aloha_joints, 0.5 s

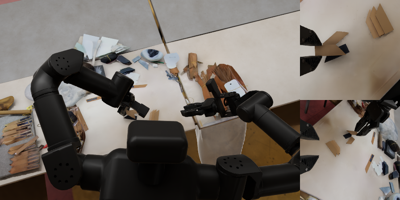R joints -45 -73 66 -114 -73 39 32, 345 -141 122, 0 76 -66, 76 -42 -49, 33. L joints -107 27 -140 -121 44 45 -23, 336 149 42, 0 2 -100, -90 43 1, 22. Camera -45 8 1295, 34 2 -94, 10 -99 2
[-1.871, 0.470, -2.439, -2.109, 0.767, 0.785, -0.395, 0.21, -0.788, -1.274, 1.148, -1.995, -1.274, 0.672, 0.551, 0.30]

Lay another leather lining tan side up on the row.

[-1.540, 0.393, -1.898, -1.777, 1.783, 1.282, 0.370, 0.11, -0.788, -1.274, 1.148, -1.995, -1.274, 0.672, 0.551, 0.31]
